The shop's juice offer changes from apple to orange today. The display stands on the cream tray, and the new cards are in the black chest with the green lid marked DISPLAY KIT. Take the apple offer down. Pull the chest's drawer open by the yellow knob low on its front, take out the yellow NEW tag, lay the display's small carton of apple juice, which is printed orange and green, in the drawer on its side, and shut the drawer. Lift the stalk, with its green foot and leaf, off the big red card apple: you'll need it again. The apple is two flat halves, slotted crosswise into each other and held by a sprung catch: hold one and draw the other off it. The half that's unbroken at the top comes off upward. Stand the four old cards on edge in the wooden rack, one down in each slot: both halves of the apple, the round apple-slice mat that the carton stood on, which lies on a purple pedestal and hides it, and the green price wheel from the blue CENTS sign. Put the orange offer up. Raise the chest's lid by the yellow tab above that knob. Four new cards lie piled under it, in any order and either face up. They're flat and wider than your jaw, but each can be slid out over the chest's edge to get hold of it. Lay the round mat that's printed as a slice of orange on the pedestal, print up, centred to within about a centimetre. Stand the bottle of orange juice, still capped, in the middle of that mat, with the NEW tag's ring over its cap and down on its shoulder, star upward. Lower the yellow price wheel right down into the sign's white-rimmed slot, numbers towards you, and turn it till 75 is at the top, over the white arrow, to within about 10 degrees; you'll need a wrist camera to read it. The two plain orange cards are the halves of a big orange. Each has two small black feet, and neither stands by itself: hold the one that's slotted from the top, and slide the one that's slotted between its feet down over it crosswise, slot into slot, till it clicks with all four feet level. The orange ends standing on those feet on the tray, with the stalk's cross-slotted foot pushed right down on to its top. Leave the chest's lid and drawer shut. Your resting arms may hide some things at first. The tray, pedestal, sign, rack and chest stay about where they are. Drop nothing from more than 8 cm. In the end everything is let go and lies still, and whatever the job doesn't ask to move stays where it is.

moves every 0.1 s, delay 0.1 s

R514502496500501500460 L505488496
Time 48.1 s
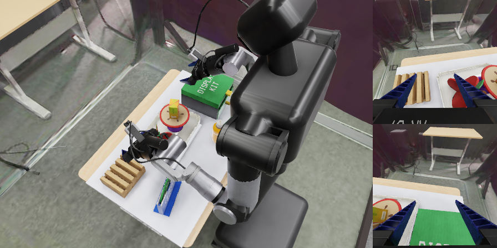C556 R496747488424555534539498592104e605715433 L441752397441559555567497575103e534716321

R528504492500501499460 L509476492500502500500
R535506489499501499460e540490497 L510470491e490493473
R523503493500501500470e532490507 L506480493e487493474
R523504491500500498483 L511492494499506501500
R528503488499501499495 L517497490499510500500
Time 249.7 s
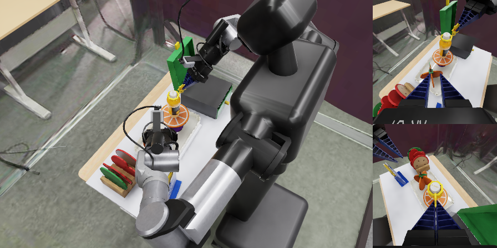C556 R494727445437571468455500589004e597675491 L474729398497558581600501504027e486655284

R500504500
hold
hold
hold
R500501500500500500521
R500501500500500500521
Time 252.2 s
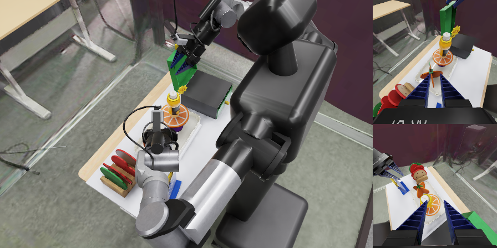C556 R481707457431561461454505589044e593668493 L474729398497558581600501504027e486655284

R474489526495503505500
R483492516497502504500
R485496519498504503500
R482497525498505505500
R480497532497506506500e492513494
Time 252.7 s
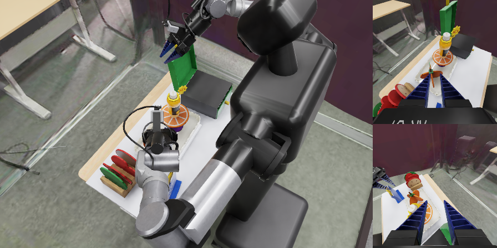C556 R472704467426555462458507591044e589671492 L474729398497558581600501504027e486655284

R488499520498504503500e494510496
R491501522499508503500
R488501529500512505500
R490503527499511504500
R496503527499513505500
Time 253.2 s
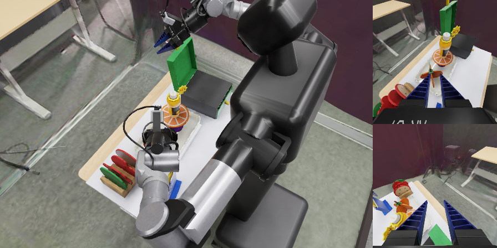C556 R465704482416547474473505596044e590675490 L474729398497558581600501504027e486655284

R501503533499516507500
R511505531498514507500
R518504530497513507500
R517504524497510506500
R521505518498510505500e527513490
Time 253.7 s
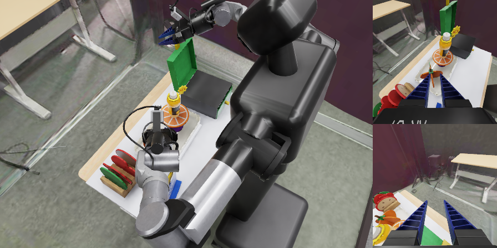C556 R469705497407535494496507600044e599679488 L474729398497558581600501504027e486655284

R527506518499513505500e532516485
R524505512499511504500
R523506504500512502500
R525507501501516500500
R516505497500510499500
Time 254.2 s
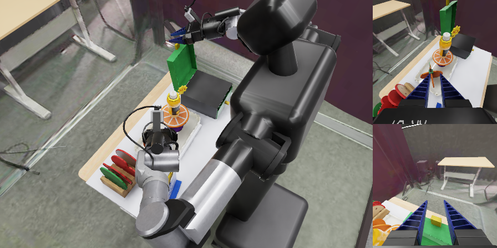C556 R482709505406530516519508598044e611688480 L474729398497558581600501504027e486655284

R512501495500508498500
R514503496502510496500
R513504492501509496500
R507502495500505498500
R506501495501504498500
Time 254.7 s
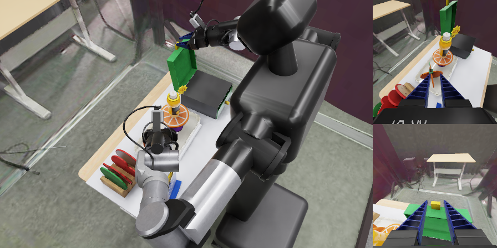C556 R489711502412535532536505593044e612700468 L474729398497558581600501504027e486655284

R507503496501506497500
R505502494500505497500
R505502495500504498500
R504501496501503498500
R505503495500503497500
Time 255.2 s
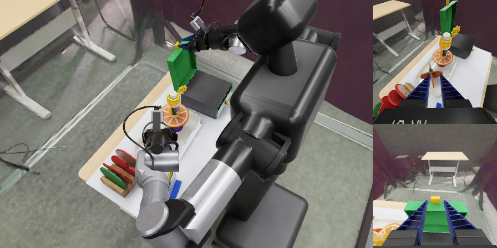C556 R492712501418539541545501589044e610704464 L474729398497558581600501504027e486655284

R505502495500504498500
R502500496
R500500497
hold
hold
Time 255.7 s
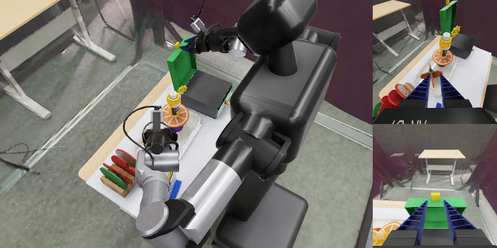C556 R494713500420541544548500588044e609705462 L474729398497558581600501504027e486655284

hold
R493503503
R488505506
R491504505
R493504504
R492504504
R493503504
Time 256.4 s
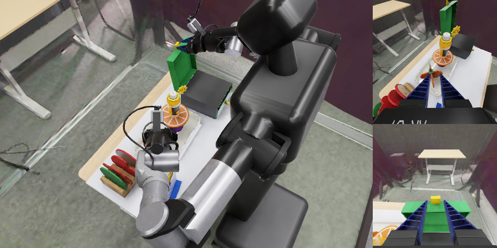C556 R489715502420541544548500588044e606705463 L474729398497558581600501504027e486655284

R494502504
R494503503
R494503503
R494503503
R496501502
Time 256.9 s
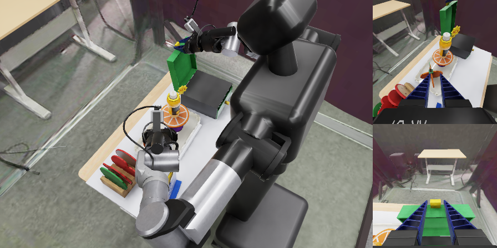C556 R487716504420541544548500588044e603706463 L474729398497558581600501504027e486655284

R498500500500500500478
R499500500500500500478
R499500500500500500488
hold
hold
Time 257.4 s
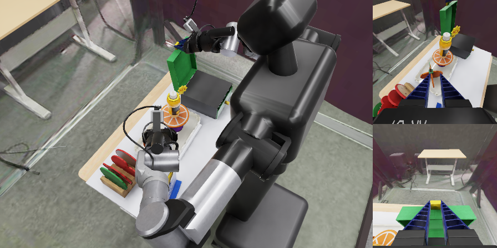C556 R486716504420541544548500588026e604706463 L474729398497558581600501504027e486655284

hold
R499500500500500500506
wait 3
R508498496501500501500
R516496491502500503500
R525495487503500505500
R530495484503500506500
R526497486502500505500
R526499486502500505500
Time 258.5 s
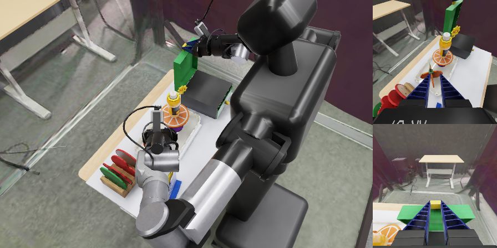C556 R496714499417532546548499588026e615707454 L474729398497558581600501504027e486655284

R530501484503500506500
R526501486502500504500
R526504486502500504500
R529506485503500506500
R526507487502500505500
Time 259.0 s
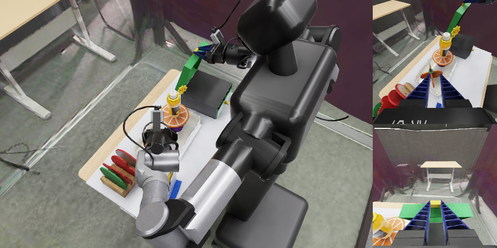C556 R509714491414521547548500588026e631704438 L474729398497558581600501504027e486655284

R525509487502500504500
R528512485503500505500
R525512488502500504500
R524515488502500504500
R527518487503500505500
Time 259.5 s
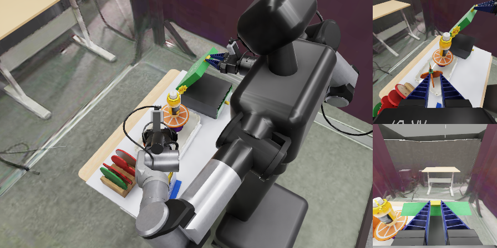C556 R523719484412509547547499588026e642696419 L474729398497558581600501504027e486655284

R523517489502501504500
R522520489
R524524488500500501500
R521522490
R519525491
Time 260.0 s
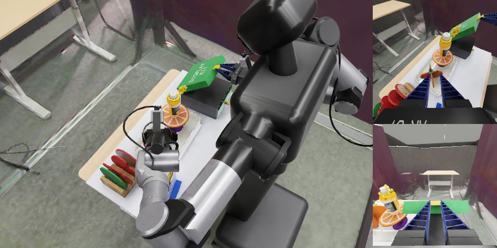C556 R534728478412503547547500588026e644691408 L474729398497558581600501504027e486655284

R521529490
R519527491
R517528492
R517531493
R514527494
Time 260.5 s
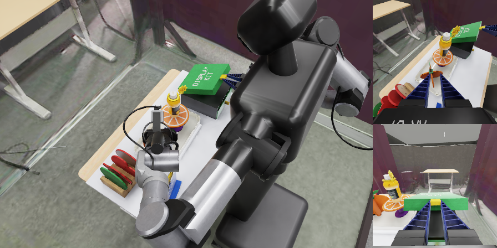C556 R542739473412503547547500588026e643690406 L474729398497558581600501504027e486655284

R512529495e498507510
R511530496e496509513
R510530496
R505517498
R504514499
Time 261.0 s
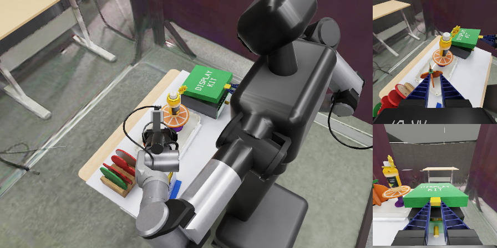C556 R547753471412504548548500588026e641694409 L474729398497558581600501504027e486655284

R504514499
R504515499e498506511
R502509500e501503512
R502508500
R502507500
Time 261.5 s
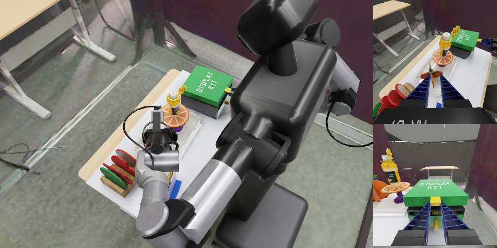C556 R548758470412504548548500588026e640696412 L474729398497558581600501504027e486655284

R502508500
R502508500
R502508500
R502508500e499504510
R501506500e500502511
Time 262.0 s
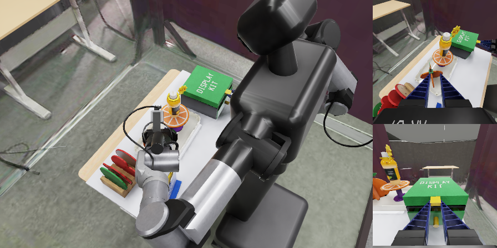C556 R549761470412504548548500588026e638698413 L474729398497558581600501504027e486655284

R501504500500500500514
R501503501500500500514
R501500501500500500508
hold
hold
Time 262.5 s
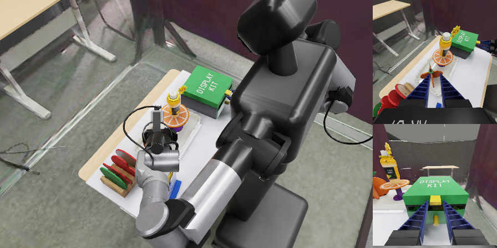C556 R549762470412503548548500588039e639698415 L474729398497558581600501504027e486655284

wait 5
R512500494
R521499489
R521501488
R523490487
R528480485
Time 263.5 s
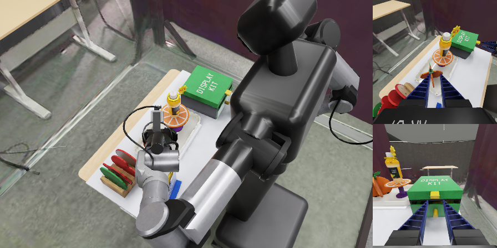C556 R556761466412504548548500588039e641695414 L474729398497558581600501504027e486655284

R518486490
R504496496
R498499499
hold
hold
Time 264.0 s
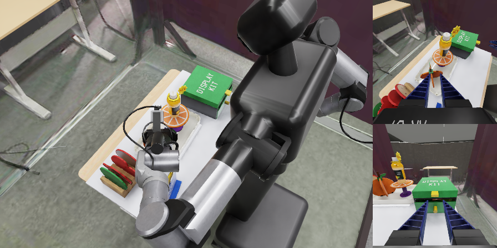C556 R562757463412504548548500588039e646690411 L474729398497558581600501504027e486655284

hold
hold
hold
hold
hold
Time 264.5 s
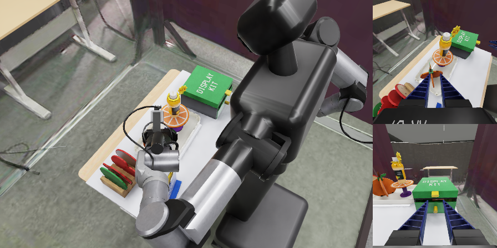C556 R562757463412504548548500588039e646690411 L474729398497558581600501504027e486655284

hold
hold
hold
hold
hold
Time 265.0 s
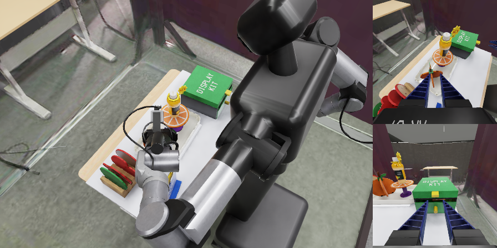C556 R562757463412504548548500588039e645690411 L474729398497558581600501504027e486655284

done
